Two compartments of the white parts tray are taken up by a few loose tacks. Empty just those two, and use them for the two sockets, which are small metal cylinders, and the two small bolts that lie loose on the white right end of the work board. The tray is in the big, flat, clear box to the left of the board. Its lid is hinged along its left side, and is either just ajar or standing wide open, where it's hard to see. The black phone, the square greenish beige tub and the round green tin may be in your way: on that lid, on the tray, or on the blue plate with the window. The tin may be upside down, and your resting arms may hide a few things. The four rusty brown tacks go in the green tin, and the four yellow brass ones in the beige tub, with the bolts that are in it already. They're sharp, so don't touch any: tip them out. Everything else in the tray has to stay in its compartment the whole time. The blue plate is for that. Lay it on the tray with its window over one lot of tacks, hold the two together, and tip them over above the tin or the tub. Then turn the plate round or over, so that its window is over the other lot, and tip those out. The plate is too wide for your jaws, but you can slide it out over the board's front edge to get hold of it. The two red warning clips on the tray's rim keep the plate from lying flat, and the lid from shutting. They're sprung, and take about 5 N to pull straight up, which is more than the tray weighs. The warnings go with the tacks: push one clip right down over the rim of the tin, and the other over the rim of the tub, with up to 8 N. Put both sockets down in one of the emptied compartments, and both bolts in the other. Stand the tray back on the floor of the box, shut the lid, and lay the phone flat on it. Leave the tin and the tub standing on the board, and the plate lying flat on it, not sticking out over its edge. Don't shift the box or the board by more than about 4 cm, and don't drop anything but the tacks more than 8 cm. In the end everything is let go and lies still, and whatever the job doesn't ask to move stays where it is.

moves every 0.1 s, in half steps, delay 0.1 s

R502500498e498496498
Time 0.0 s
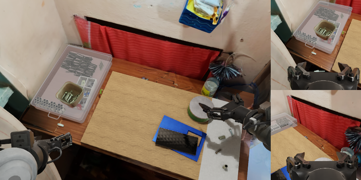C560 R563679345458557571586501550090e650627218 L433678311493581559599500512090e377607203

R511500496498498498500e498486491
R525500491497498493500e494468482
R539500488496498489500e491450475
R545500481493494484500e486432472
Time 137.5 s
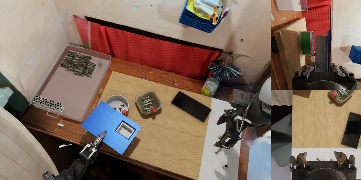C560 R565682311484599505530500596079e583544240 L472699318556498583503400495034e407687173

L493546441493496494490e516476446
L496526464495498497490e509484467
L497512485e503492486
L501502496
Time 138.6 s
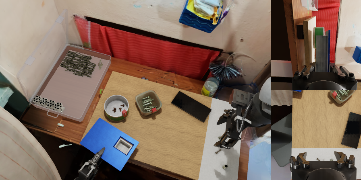C560 R565682311484599505530500596079e583544240 L470708307554500584500400500034e410684162

L498524502e503506503
L500506502
hold
hold
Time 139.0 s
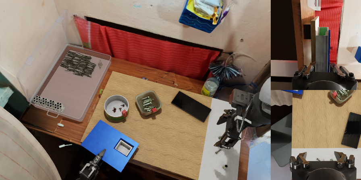C560 R565682311484599505530500596079e583544240 L470712307554500584500400500034e411685163

hold
L500502502500500500533
L498502502500500500533
L498502500500500500529
L498508500498500502510
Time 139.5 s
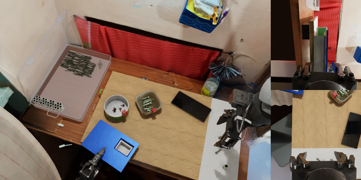C560 R565682311484599505530500596079e583544240 L470711307554499584499400499060e411685163

L498510500
L498510500
L498508500
L498510500
L498506500
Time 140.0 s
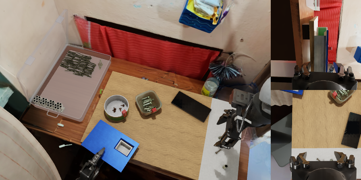C560 R565682311484599505530500596079e583544240 L470711307554499584500400499065e411685163

L498506500
L498506498
L498506498
L498506500
L498508498
L498508498
L498508498
L498508498
L498508498
L498506500
L500504500
hold
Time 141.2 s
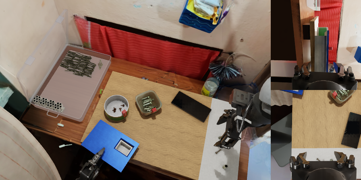C560 R565682311484599505530500596079e583544240 L470712307554500584500400500065e411684163

hold
L484504478e494480482
L457502437e477438458
L455500426e471424455
L480502461e484458478
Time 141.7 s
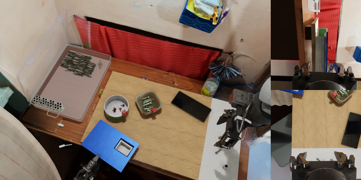C560 R565682311484599505530500596079e583544240 L465712300554500584500400500065e408679159

L498498491
L500496500
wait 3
Le498498502
L495498497503504507500e487490503
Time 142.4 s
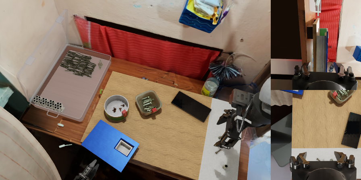C560 R565682311484599505530500596079e583544240 L463712297554500584500400500065e406674157

L489498495505508515500e474478508
L483498494505514526500e462464516
L479498493505518532500e452452522
L477494493508522539500e444440530
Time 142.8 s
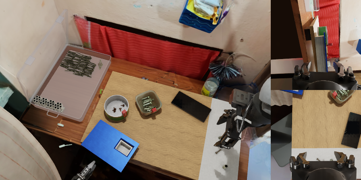C560 R565682311484599505530500596079e583544240 L461712296560506580513401497065e400668159

L477492493511526543500e438430537
L475488492512532548500e436418547
L477488495511536552500e438408558
L479486495512540554500e442400569
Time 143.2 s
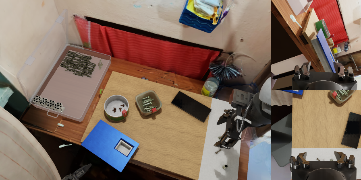C560 R565682311484599505530500596079e583544240 L456711294571522567543411484065e388653168

L482484496514546556500e448392578
L486484499514550558500e458386589
L491482504515554561500e468382599
L501484504515560563500e479376614
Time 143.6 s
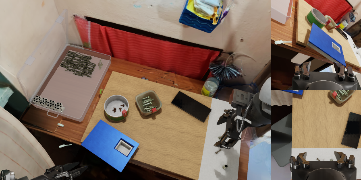C560 R565682311484599505530500596079e583544240 L452708293575548545565437458065e378631184

L498478508515560561500e497376614
L506482510514562558500e513386618
L513482513514564556500e528390621
L521484515512566554500e544398623
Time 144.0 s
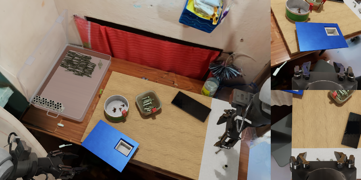C560 R565682311484599505530500596079e583544240 L452705295562576520558473424065e378606209

L528488514511566552500e557406621
L533490516509566549500e570416616
L540492513510564545500e578426610
L546492514509562541500e586436599
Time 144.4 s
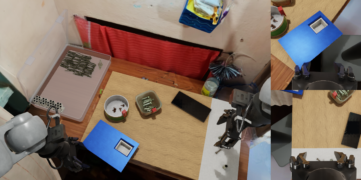C560 R565682311484599505530500596079e583544240 L458703298534594503521496402065e391587233

L549496511508558539500e590448592
L551498511509556535500e590458582
L552500506508552530500e589466571
L553502502506546526500e585474560
